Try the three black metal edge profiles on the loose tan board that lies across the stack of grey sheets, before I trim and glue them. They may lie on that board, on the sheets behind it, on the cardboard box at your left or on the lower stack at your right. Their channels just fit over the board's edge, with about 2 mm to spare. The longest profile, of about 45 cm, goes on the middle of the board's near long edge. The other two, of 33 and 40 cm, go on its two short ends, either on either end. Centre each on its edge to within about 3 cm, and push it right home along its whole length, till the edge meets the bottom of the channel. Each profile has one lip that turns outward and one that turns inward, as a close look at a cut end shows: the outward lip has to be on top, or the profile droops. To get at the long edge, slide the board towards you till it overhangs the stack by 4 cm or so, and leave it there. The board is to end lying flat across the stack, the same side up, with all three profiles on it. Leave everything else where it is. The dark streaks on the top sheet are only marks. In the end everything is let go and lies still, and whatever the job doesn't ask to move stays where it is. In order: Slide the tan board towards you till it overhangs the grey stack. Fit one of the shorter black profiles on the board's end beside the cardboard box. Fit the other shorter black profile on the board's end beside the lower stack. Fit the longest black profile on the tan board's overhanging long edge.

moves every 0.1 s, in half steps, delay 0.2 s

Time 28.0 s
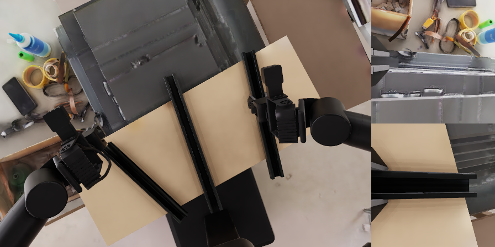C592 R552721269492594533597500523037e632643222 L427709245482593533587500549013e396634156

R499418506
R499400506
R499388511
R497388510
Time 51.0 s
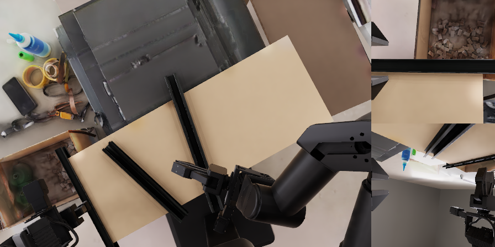C592 R489685222405513529485401493014e574615245 L415711185500600498588501547048e400603125

L496486500501500503505
hold
hold
hold
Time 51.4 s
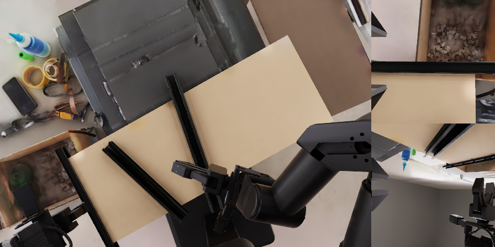C592 R489685222405513529485401493014e574615245 L414705186499600499588502547067e402598124

hold
L496500503e499500502
L495502506502504501500e500500504
L491502513504506504500e500498504
L489502517506508505500e501496507
L486502524510512507500e502494510
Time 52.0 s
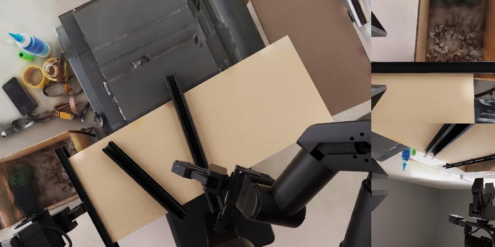C592 R489685222405513529485401493014e574615245 L413705186498600500589502546067e403598124

L483502529512516508500e503494513
L485502535511520510500e502494514
L486502540512524511500e502494519
L489500548515528510500e504492520
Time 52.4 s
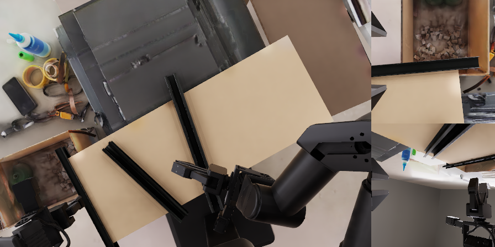C592 R489685222405513529485401493014e574615245 L410705192492599508593504537067e403597126

L493498550515530510500e504490520
L497496555515534510500e504492522
L507496557515540510500e503492524
L514494561515544510500e504492527
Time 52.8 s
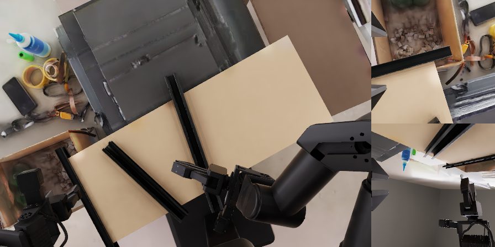C592 R489685222405513529485401493014e574615245 L407705202488597522598508518067e403596130

L524494559514546507500e503492529
L533494559512550506500e505492530
L543496553510554507500e504494531
L553496549508558506500e505494534
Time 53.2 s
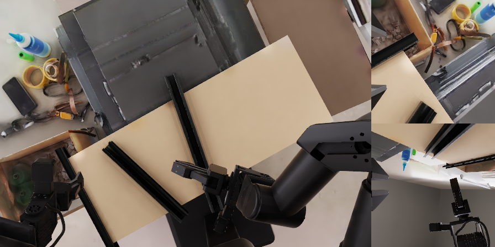C592 R489685222405513529485401493014e574615245 L410703215491593536598515487067e404594135

L562498540506560505500e505496534
L568502534504560506500e504498536
L573506524501562507500e506500537
L578508515499566506500e506500537
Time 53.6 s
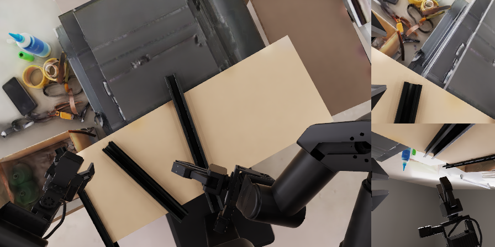C592 R489685222405513529485401493014e574615245 L421701225503590544583522449067e405593141

L578510501495566506500e506502537
L573512492494564508500e506502537
L570514486493564510500e506504537
L564518479490562511500e506506537
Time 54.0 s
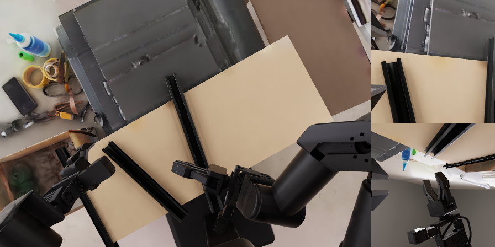C592 R489685222405513529485401493014e574615245 L436702228518591537549525417067e406593148

L558520473489560512500e506508537
L549520469490560515500e507508535
L541518467490558515500e506508532
L533518470490554515500e506510532
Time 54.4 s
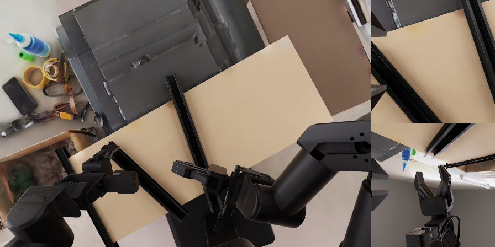C592 R489685222405513529485401493014e574615245 L448706223523595522505521402067e408594155

L525518472490550515500e505510530
L518516473492546516500e506510528
L512514477494542517500e505508525
L510512480494538517500e506508523
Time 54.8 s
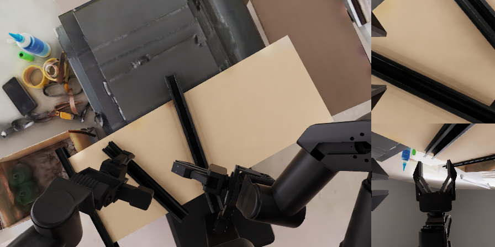C592 R489685222405513529485401493014e574615245 L453709217517598508466513407067e409595161

L508510484495534515500e505510521
L506508488496530512500e503508517
L503508490497524510500e502506514
L501506494498518508500e503506513
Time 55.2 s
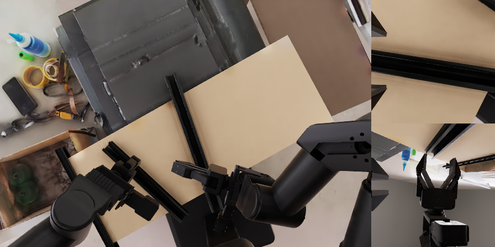C592 R489685222405513529485401493014e574615245 L454711214506600501442505419067e410597165

L502504496499514506500e503504508
L502502496498508504500e502502505
Le501502503
hold
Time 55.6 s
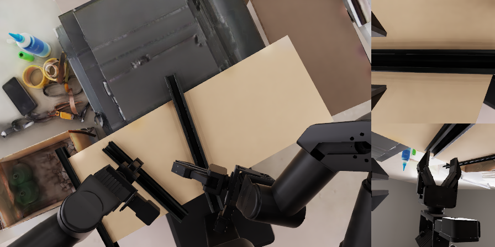C592 R489685222405513529485401493014e574615245 L454712213500600500432500426067e410598167

hold
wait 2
L502506501
L502512501
L503522499
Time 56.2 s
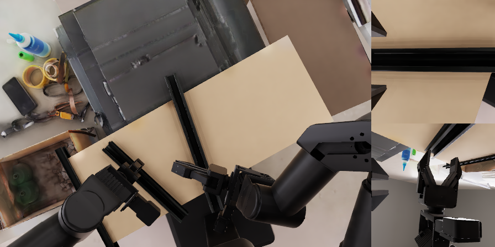C592 R489685222405513529485401493014e574615245 L454712212500600499432500427067e410598167

L504530497
L504534497
L501534498
L500530500
